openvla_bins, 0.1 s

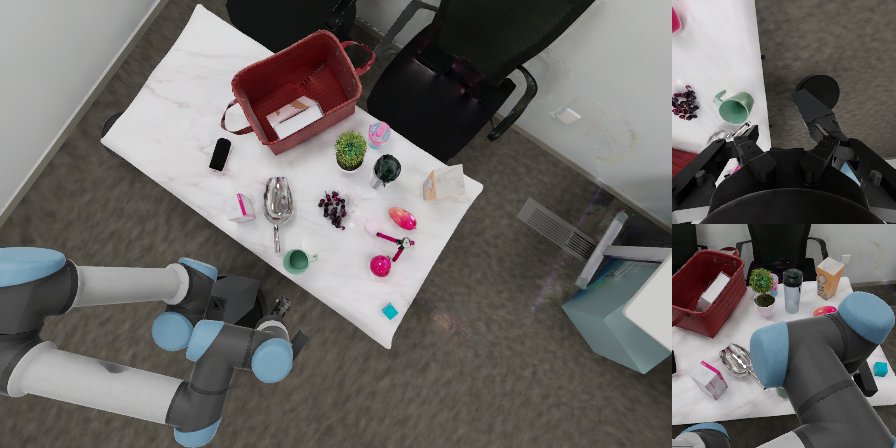R -183 255 878, -23 -2 97, -59 80 -12, 85. Camera 1154, 1 -4 -100

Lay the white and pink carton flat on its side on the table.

122 108 135 131 119 115 255
